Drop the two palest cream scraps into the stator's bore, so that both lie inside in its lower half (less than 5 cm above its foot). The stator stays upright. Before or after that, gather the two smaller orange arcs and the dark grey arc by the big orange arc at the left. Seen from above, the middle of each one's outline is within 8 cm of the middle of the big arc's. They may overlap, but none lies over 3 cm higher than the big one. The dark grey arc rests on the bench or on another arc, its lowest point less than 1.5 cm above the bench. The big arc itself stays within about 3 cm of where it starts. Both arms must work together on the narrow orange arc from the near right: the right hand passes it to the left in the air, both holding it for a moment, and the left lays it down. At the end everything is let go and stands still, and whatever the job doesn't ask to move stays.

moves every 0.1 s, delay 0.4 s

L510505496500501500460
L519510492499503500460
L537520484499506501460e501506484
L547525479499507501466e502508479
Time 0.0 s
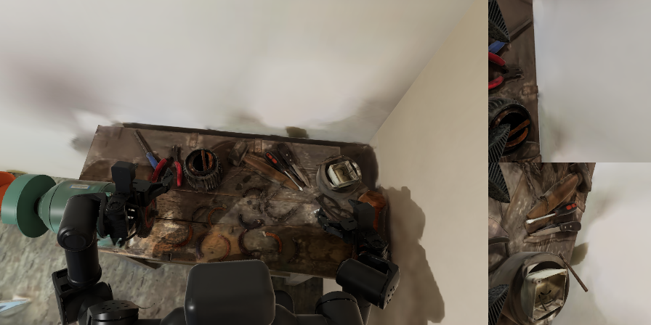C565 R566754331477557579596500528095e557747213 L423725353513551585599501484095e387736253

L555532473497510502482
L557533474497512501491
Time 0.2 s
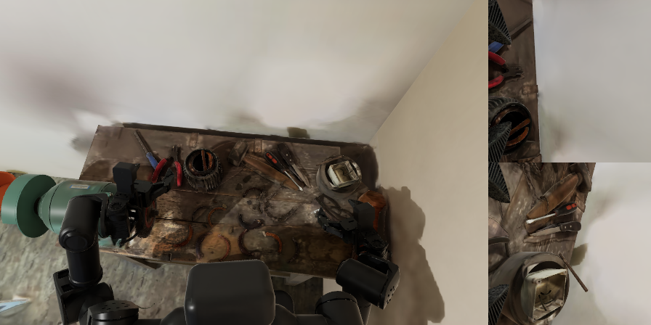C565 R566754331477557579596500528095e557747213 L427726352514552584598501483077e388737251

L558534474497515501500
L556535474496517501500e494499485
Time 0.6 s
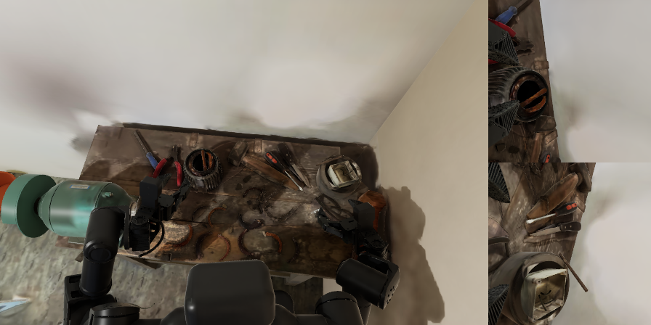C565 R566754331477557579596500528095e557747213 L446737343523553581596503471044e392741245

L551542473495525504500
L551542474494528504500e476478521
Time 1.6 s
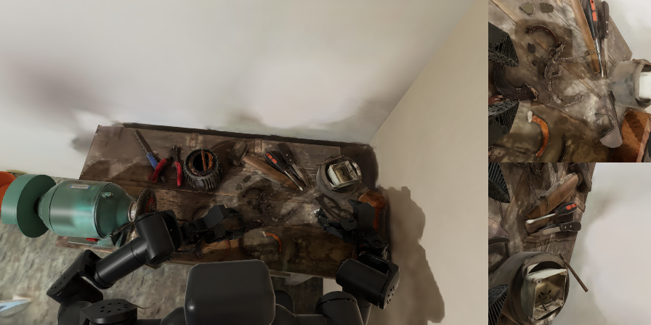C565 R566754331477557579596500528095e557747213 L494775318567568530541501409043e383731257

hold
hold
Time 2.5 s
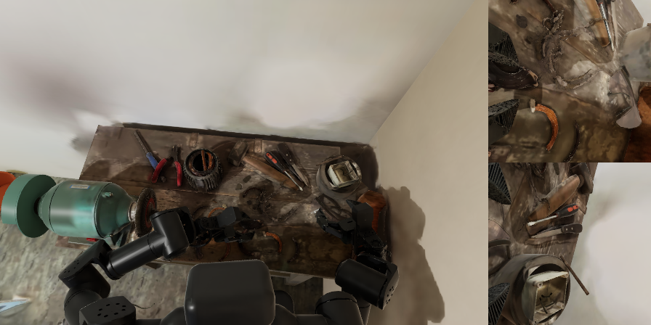C565 R563756330475558577595500531080e558746210 L501785317568570520529500404043e387731263

R453530459494494499487 L501505499
R452530458495495499495 L500505499
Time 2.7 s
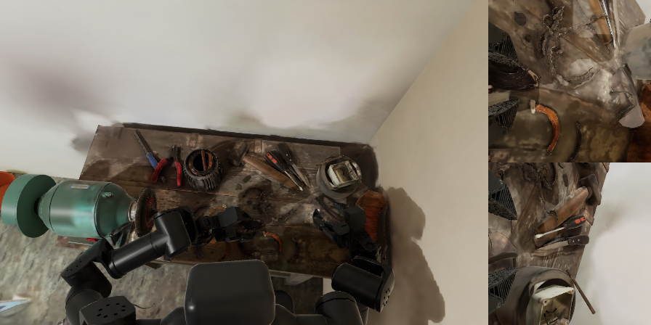C565 R556760324472562573593499536051e558744205 L502787317568570520528500404043e388731263

R454529460495496500500 L500505499
R456530461495496500500e506471469 L500505498
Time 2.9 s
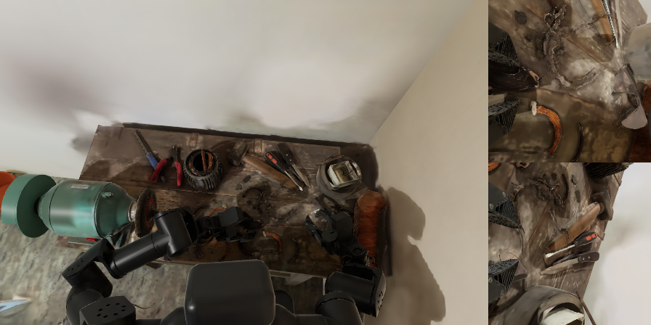C565 R547765318470565570591498540032e558740197 L502788318568570520528500404043e388731263

R470527477497497500500e513483485 L499505498500501500460
R482526488497497500500 L499505497499501500460
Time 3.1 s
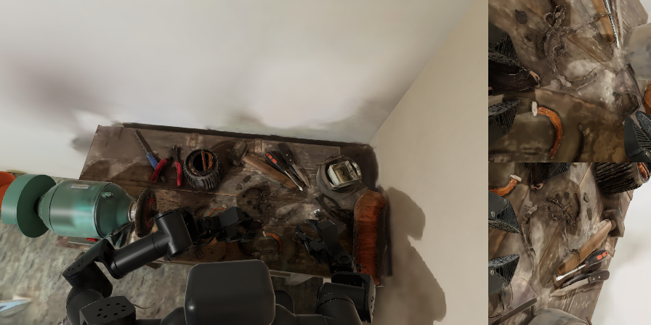C565 R538770312469567568590498543029e556735189 L502788318569570520528500404043e388731263

R494515497 L497506498499500501465
R497504499 L495507499499499502478
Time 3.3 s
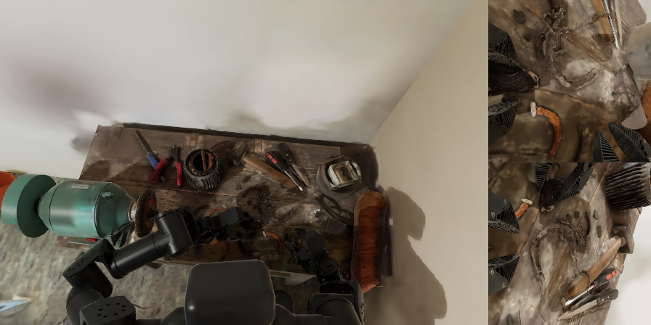C565 R530775306468568566589498545028e556730183 L502788318569569520528501404043e388731263

L495507499499499502478
L495507499499499502478
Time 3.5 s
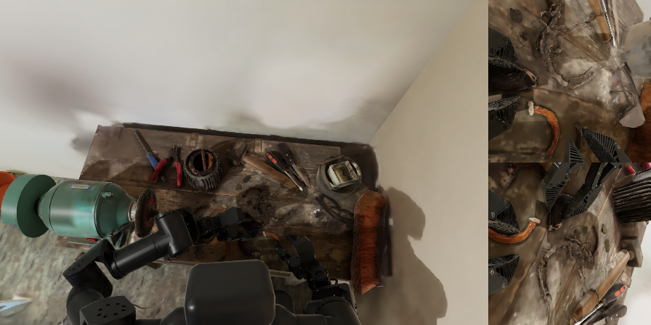C565 R526779303467569564589500546028e557728181 L503788318570568520527501404029e388731263

L495507499
L494507499
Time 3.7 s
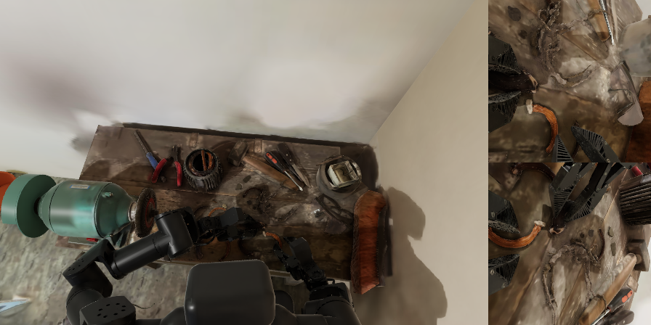C565 R525782303466570563588500547028e557728182 L504787317571568520527500404023e388731263

L494507499
L495507499
R499504503504500503500 L493494499499498502490
R498507505508499505500 L491481499499496502490
R502516499507500505500e511484489 L473473501500485501490
R502516498506500504500e520487495 L456472502501473499490
R503515496 L439488497500468500490
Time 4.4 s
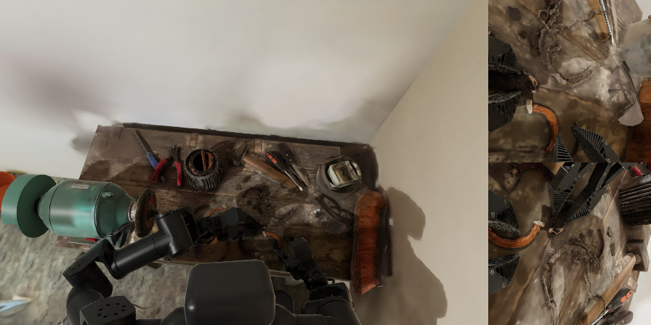C565 R524781304465568565588500548028e557728181 L503787317570569520527500404023e388731263

R501512496 L434498495499467499490
R500506498e518497505 L431505494498466500490
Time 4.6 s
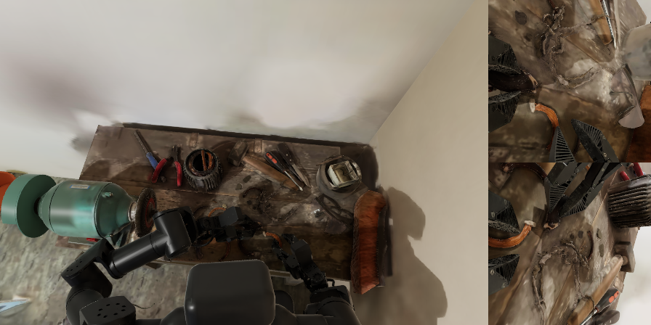C565 R523782306462561569588500548028e557725179 L500783317567570523533500406023e387731262

R500505499e523496507 L431505493498466500490
R500505498 L432505492498466499490
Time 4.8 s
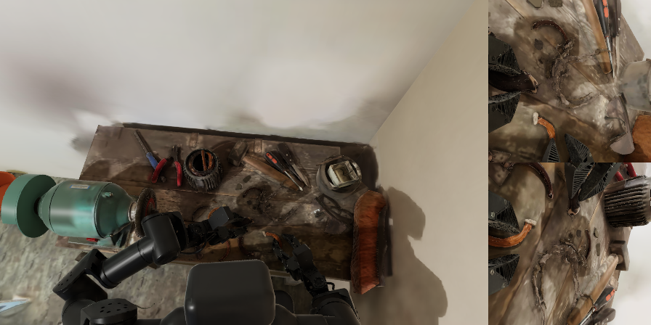C565 R524785305461558571587500548028e560723178 L487777319559569542557501418023e383733250

R500504498 L431505493499466500490
R500502499500500501472 L436505492499468500490e504493454
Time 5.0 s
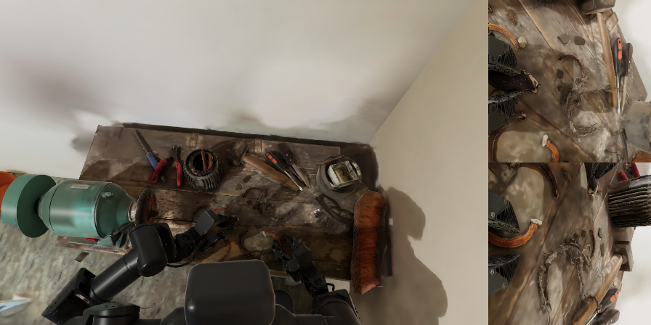C565 R524786305461558572588500547028e563723179 L473778320547569555575501434022e380734237

R500502499499500500472e514497505 L442505492498470499490e508495462
R500502499499500500480e516497506 L463516494498480499490
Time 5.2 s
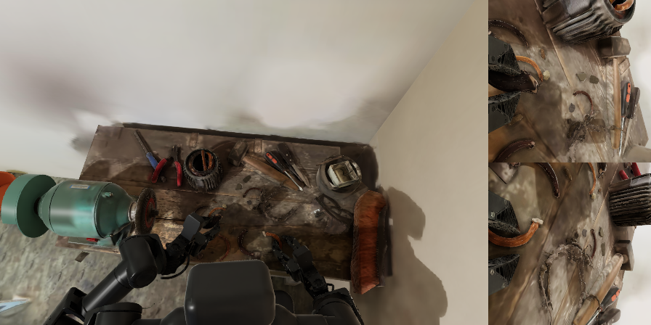C565 R524787305461558571588499548028e566722179 L459778320532569565589501455022e379733225

R500502499500499499489 L483526496499489500490
R501502499500500500489 L495525496499496500490
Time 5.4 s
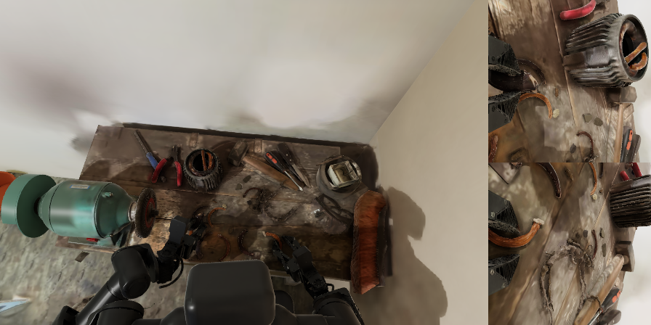C565 R524787305460557572587500548021e567722180 L446778320516569571597501477022e380732216

R501502498499500500489 L501519496
R501502498e510497504 L500509498500500500514
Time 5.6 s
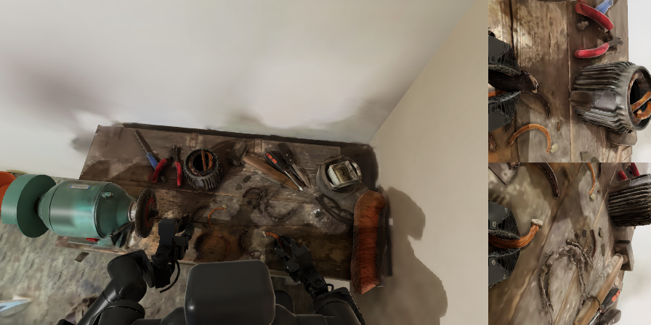C565 R524787305461558572588500548012e569722180 L438779319507569572600500490022e381732211

R501502499e511497504 L501504498499500500514
R500502499 L500500499499500500512
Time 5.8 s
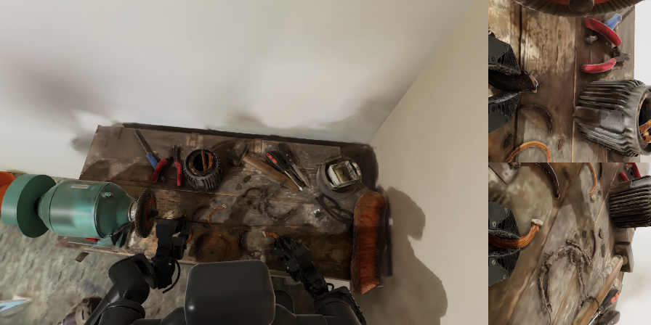C565 R524787305460557572587500549012e570721181 L435785319502570572600500497022e383732208

L500500500500500500506
hold
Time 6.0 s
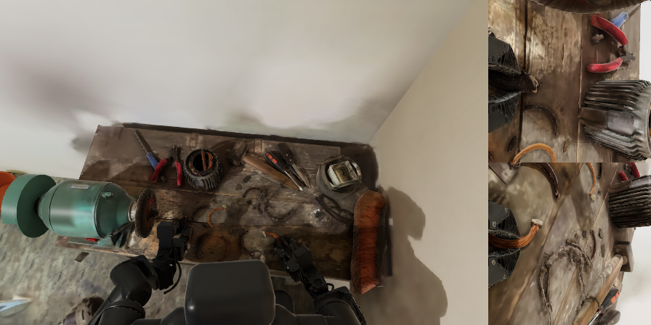C565 R524787305460558572588500548012e571721181 L435787319502570572600501497023e383732207

hold
hold
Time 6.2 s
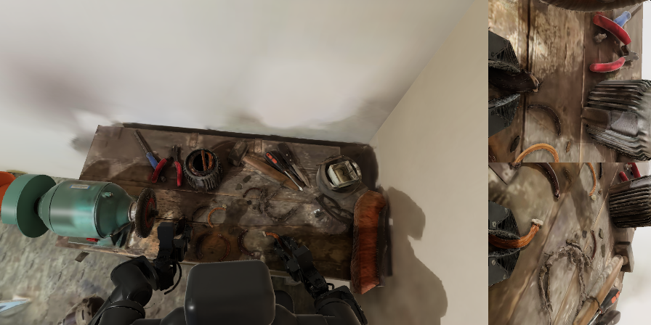C565 R524787305460558571587500549012e572721181 L435788318502570571600500497033e383733207

hold
hold
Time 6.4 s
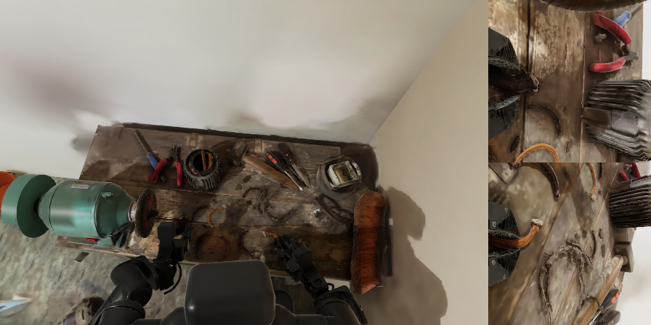C565 R524787305460558571587500549012e572721181 L435787319502570572600501497035e383733207

hold
R498490500 L502489500500500500491
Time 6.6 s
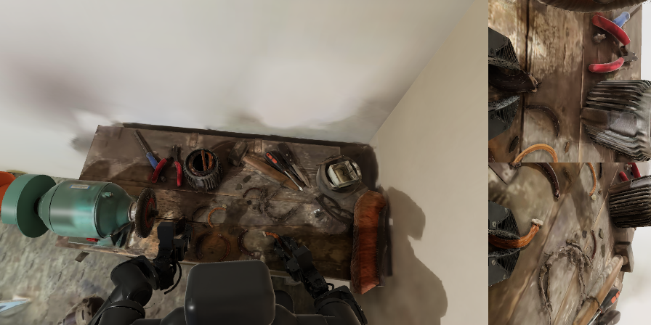C565 R524787305460558571587500549012e572721181 L435787319502570572600501497035e383733207

R495478501500498500490 L503478500500501500491
R474469509501490501490 L518468505501510500492
R455468516501484501490 L531465507501518500500
R439470526503480501490 L532468508502525500500
R433474529504478501490 L528473509503529501500
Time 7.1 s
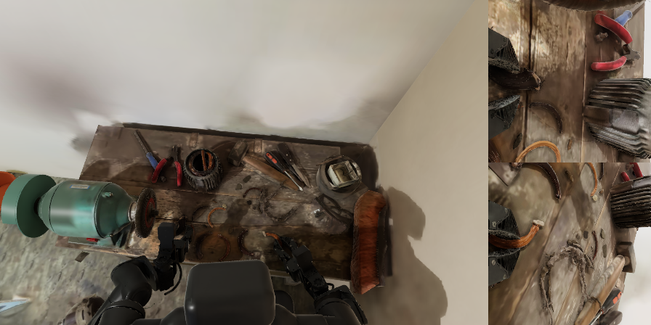C565 R523784305460559570587500549012e573721182 L436784317503571571600500496029e383733208

R433477530504478501490 L524478507503529502500
R436478529504479501490 L525478507502529501500
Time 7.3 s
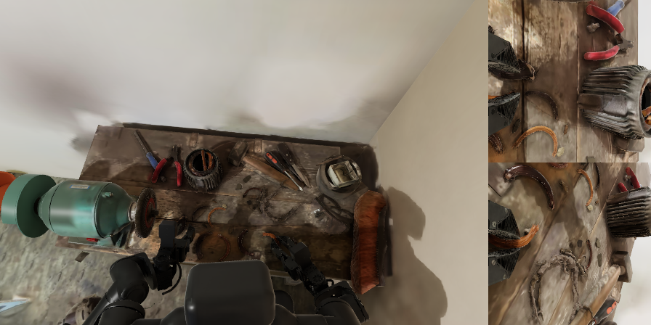C565 R516781306453561564581501558012e576726189 L443779317513572569599499483026e380732213

R451482524504484501490 L526479506502530501500
R465485519503488501490 L524479508502530502500
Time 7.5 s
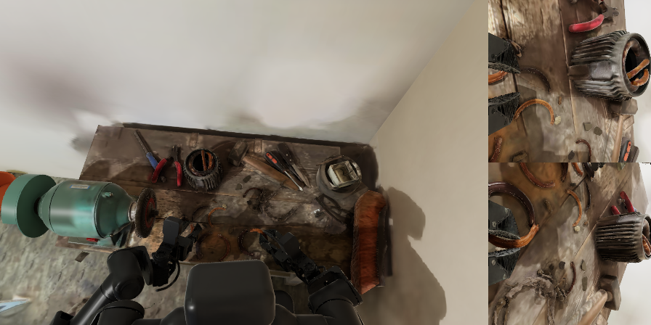C565 R503777311444560556572502570012e578734202 L450774317528571565593498463026e376729220

R483491510502494500490 L523482507502528502500
R493493506 L523483508502526501500
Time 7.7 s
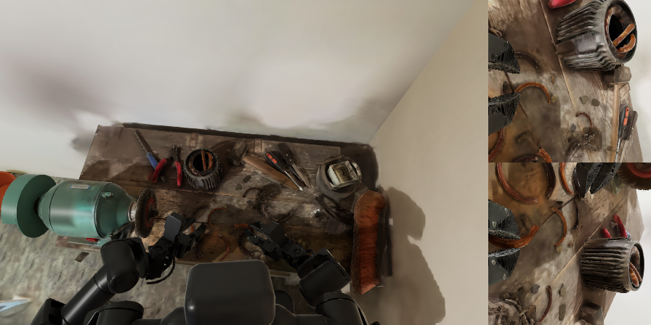C565 R490775316436560548561502579012e578740217 L457770317542570558582498443026e371725228

R498497501 L518497507502517501500
R499497500 L511509509502509501500
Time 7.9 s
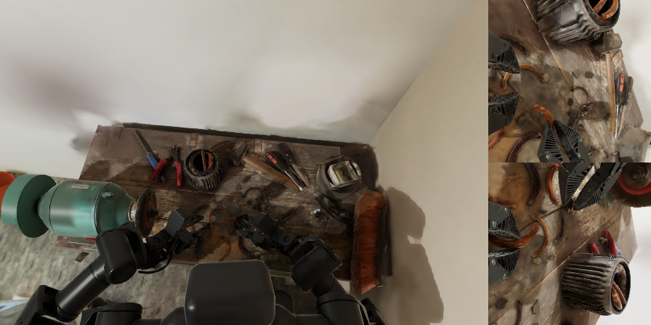C565 R483773319431559543554501584012e577743228 L463766317554570547567498426026e368721236

R499497501 L507509502500504500500
R499497501 L503503501
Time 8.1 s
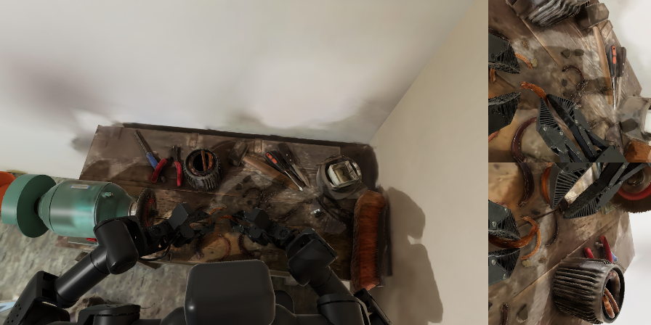C565 R482772320431559542552500585012e576743231 L468763317562570536552498414026e368719244

R500498500 L501499502
L500499502
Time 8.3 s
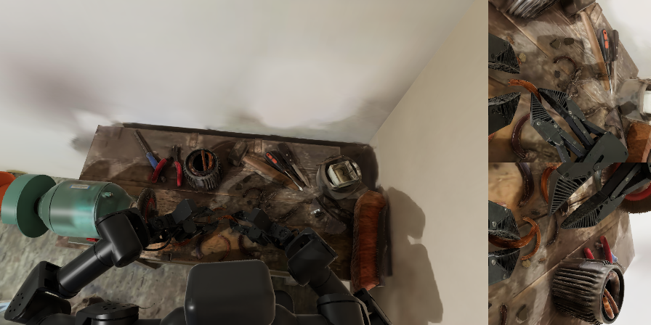C565 R482772320431559542552500585012e576743231 L470765319563570533546500411026e368718247

L500499502
L499499502
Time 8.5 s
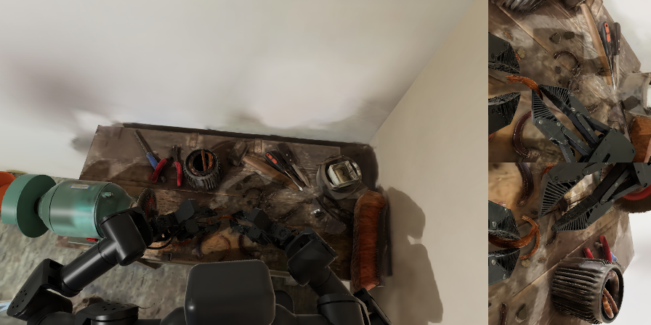C565 R482772321431558543553500585012e576743231 L471766319564570532545500411026e368718248

hold
L501504503
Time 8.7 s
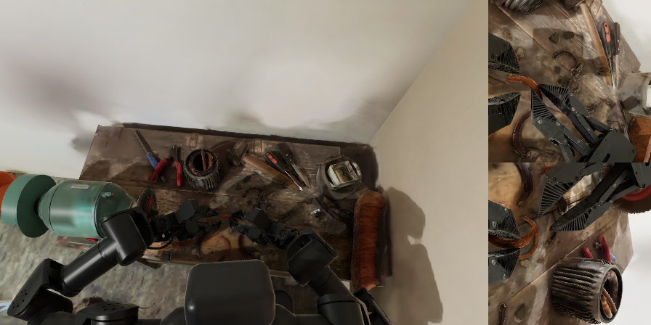C565 R482771321431558543552500585012e577743231 L471766319564570532545500411026e369719248

L502509504
L505513502
L505514502
L505511501
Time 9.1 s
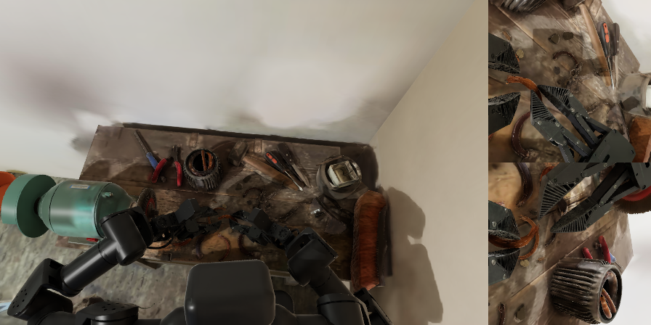C565 R482771320431558543552500585012e577743231 L471766320563570533545501411026e369719248

L503509501
L502505501
